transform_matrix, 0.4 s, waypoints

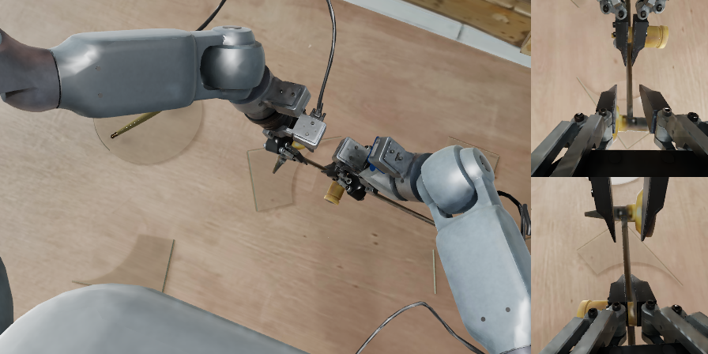R 417 7 118, 5 59 -81, 100 -7 0, 7. L 423 49 146, -3 -46 -89, -100 7 0, 25. Camera 111 4 1199, 23 9 -97, 37 -93 0
right matrix: 0.055 0.997 0.046 0.417 0.804 -0.072 0.590 0.007 0.592 0.004 -0.806 0.118; gripper: 0.007
left matrix: -0.066 -0.997 -0.029 0.423 -0.885 0.072 -0.460 0.049 0.460 -0.005 -0.888 0.146; gripper: 0.025

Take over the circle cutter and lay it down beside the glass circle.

right matrix: 0.056 0.997 0.046 0.417 0.804 -0.072 0.591 0.007 0.593 0.004 -0.806 0.117; gripper: 0.000
left matrix: -0.063 -0.998 -0.029 0.421 -0.887 0.069 -0.457 0.039 0.458 -0.003 -0.889 0.121
